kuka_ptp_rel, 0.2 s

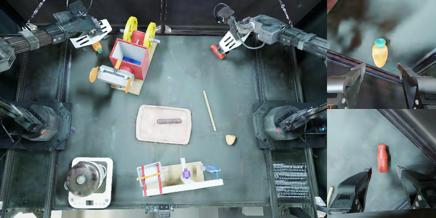R joints -59 6 28 5 41 -12, 327 -255 70, 21 17 -96, 65 -76 0, 52. L joints 51 9 25 28 52 -89, 337 286 77, 32 22 -92, -54 84 1, 53. Camera -122 33 850, 22 -4 -97, -1 -100 4

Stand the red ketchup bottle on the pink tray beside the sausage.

R: PTP_REL {A1 -0.17, A2 1.35, A3 0.55, A4 1.03, A5 -1.96, A6 -1.72}
R: GRIP(52.0)
L: GRIP(54.6)
